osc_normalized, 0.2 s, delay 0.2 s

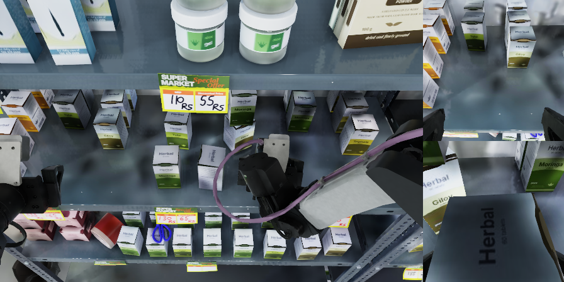R 361 -93 61, 90 -8 -43, -8 -100 2, 86. L 247 363 178, 88 1 -47, 2 -100 0, 77. Camera -82 34 672, 63 1 -77, 1 -100 0

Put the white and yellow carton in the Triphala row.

[-0.001, -0.003, -0.001, 0.007, 0.008, 0.004, -0.03, 0.000, -0.003, 0.000, 0.000, 0.000, 0.000, -0.75]
